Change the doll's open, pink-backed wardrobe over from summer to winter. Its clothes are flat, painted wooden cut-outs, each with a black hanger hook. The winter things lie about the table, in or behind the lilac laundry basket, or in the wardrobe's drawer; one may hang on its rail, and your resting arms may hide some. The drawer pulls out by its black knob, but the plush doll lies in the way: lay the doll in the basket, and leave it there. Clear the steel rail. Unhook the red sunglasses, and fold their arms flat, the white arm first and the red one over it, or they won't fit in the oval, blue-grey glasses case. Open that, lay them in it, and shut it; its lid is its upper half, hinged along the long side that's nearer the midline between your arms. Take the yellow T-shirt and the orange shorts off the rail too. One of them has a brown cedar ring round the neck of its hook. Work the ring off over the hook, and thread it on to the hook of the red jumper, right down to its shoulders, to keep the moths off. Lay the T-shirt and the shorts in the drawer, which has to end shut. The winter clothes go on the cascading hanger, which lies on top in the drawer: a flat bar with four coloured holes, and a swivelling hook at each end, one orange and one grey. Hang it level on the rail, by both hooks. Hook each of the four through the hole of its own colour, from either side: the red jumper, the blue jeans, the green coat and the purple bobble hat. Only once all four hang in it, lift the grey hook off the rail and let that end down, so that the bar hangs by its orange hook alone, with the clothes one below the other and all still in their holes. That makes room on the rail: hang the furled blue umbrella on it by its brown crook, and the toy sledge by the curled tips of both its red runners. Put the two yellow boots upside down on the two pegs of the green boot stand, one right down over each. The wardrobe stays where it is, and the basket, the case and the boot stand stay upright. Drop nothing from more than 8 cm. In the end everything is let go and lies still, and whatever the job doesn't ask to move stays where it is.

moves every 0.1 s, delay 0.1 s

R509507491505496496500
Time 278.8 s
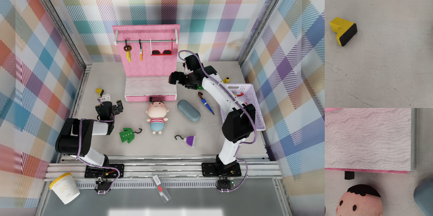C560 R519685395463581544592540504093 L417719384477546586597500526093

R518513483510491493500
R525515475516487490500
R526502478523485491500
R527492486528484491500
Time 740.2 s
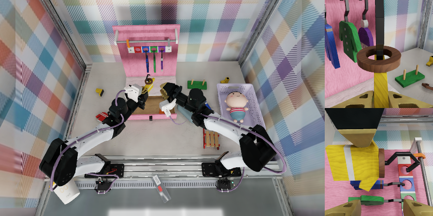C560 R494662371419499558500400499034 L477669375554501584584500446010

hold
hold
R490498507500499500500
R483497512
R479498515500498500500
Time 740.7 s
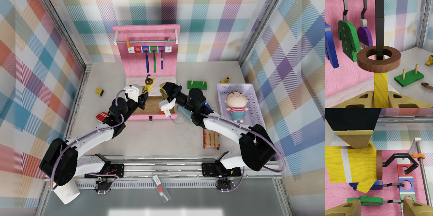C560 R492661372418499558501400499034 L478669375554501584584500446010

R486501509
R490501507
R490500506500499500500
R492500506
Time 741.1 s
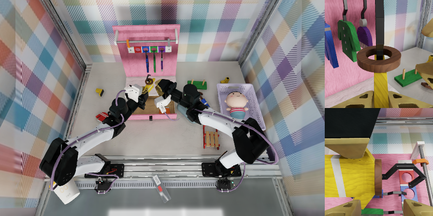C560 R487661376417499557500400499034 L478669375554502584584501446010

R492501505
R493502504
R492501504499499500500
R492501505
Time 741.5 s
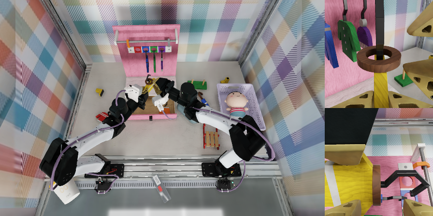C560 R484661378417499556500400499034 L478669375554502584584501446010

R493501505
R492503505499499499500
R495504503
R497505502
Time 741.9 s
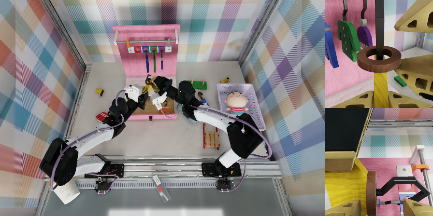C560 R482660379417498556501400499034 L478669375554502584584501446010

R498505500
R499505500
R499506500
R499506500
R499506500
R499506500
R499506500
R499506500
R499506500
R499506500
R499505500
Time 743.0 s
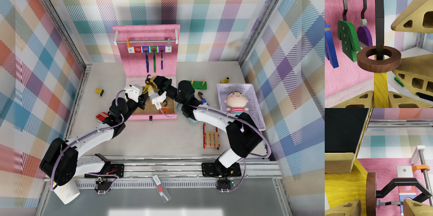C560 R482660380417499556501400499034 L478669375554502584584501446010

R499504499
R499503499
R500503499
R500503500
R500503500
R500503500
R500503500
R500503500
R500503500
R500503500
R500502500
R500502500499500500494
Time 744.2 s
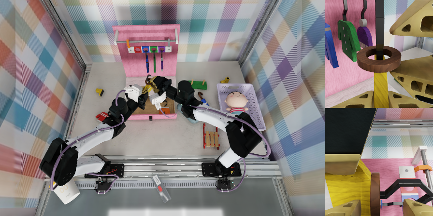C560 R482661380417500555500400500034 L478669375554502584584501445010

R500501500500500500494
R500500500500500500488
R500500500500500500488
R500499500500500500488
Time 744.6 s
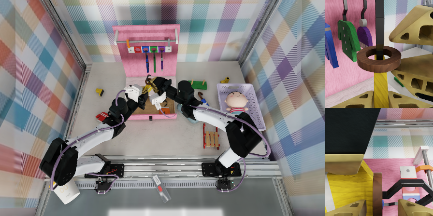C560 R482661380417500555500400500022 L478669375554502584584501445010

R500500500500500500490
R500500500500500500491
R500499500500500500494
R500499500500500500495
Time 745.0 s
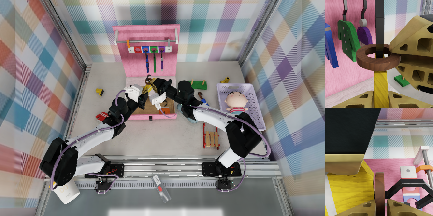C560 R482662380417500555500400500007 L478669375554502584584501445010

R500499500500500500495
R500499500500500501495
R500499500500500501504
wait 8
R500496499506500498500
R499493497511499495500
R499491497515499493500
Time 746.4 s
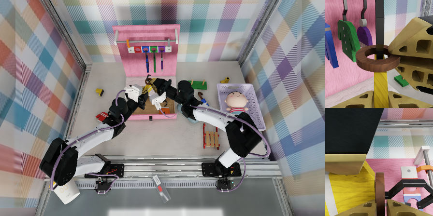C560 R482662380417500555499400499006 L478669375554502584584501445010

R498488496517499492500
R498486495516499493500
R497484494514499495500
R498483494507499499500
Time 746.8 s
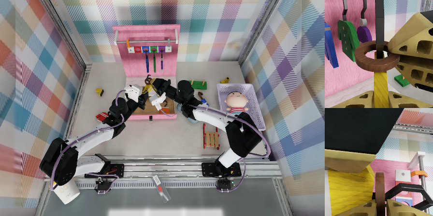C560 R481661379416500555491401486006 L478669375554502584584501445010

R499482495502499503500
R500481495498499506500
R501480495494499509500
R501482495495499508500
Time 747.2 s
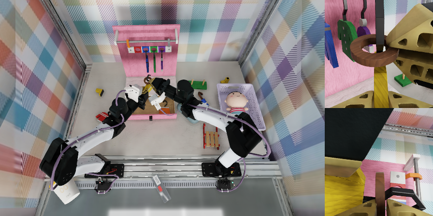C560 R480659379416498555493401487006 L478669375554502584584501445010

R501483495497499506500
R501484495499499504500
R502485495501499503500
R502486495501499503500
